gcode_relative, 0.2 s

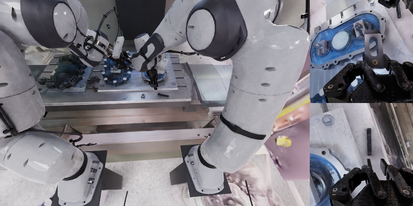R 473 -94 56, -15 -27 -95, -95 31 6, 27. L 613 80 130, 13 -68 -72, -91 21 -36, 41. Camera -112 -10 683, 58 -8 -81, -8 -100 5

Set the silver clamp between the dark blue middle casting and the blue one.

T1 G91 G1 X-5.4 Y-8.5 Z-17.9 A-5.2 B-0.2 C1.7 S26.9
T2 G91 G1 X12.1 Y-4.4 Z-5.1 A1.4 B8.9 C5.5 S1.0
